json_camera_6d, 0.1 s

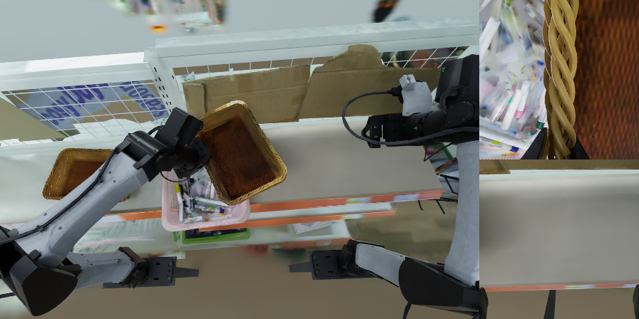R 344 -65 553, -1 -5 100, 100 -7 1, 98. L -101 1 669, 29 6 95, 81 -54 -21, 13. Camera 790, -2 -44 -90
{"right": {"position": [0.344, -0.065, 0.553], "rotation": [-0.065, -0.997, -0.050, 0.998, -0.066, 0.011], "gripper": 0.098}, "left": {"position": [-0.101, 0.001, 0.669], "rotation": [-0.506, -0.837, 0.209, 0.812, -0.544, -0.211], "gripper": 0.013}}

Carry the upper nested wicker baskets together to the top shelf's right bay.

{"right": {"position": [0.344, -0.065, 0.553], "rotation": [-0.065, -0.997, -0.051, 0.998, -0.066, 0.011], "gripper": 0.098}, "left": {"position": [-0.074, -0.010, 0.682], "rotation": [-0.455, -0.868, 0.198, 0.846, -0.491, -0.207], "gripper": 0.000}}
